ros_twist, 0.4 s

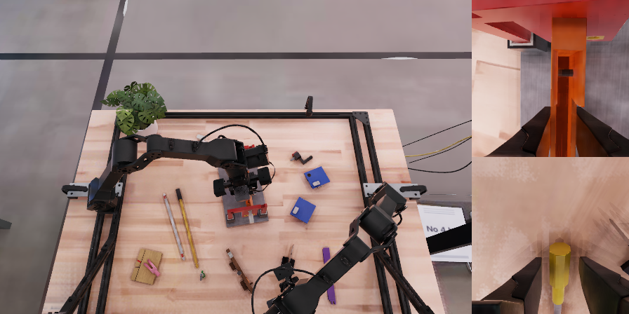R -281 -160 17, 6 -15 -99, 92 39 -1, 24. L 23 -17 74, -21 -27 -94, -17 96 -24, 14. Camera -303 8 1029, 43 1 -90, 1 -100 -1

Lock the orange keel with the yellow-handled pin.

right_twist: {linear: {x: 0.001, y: -0.003, z: -0.003}, angular: {x: 0.01, y: 0.00, z: 0.00}}
right_gripper: {position: 0.024}
left_twist: {linear: {x: 0.000, y: 0.000, z: 0.000}, angular: {x: 0.00, y: 0.00, z: 0.00}}
left_gripper: {position: 0.000}
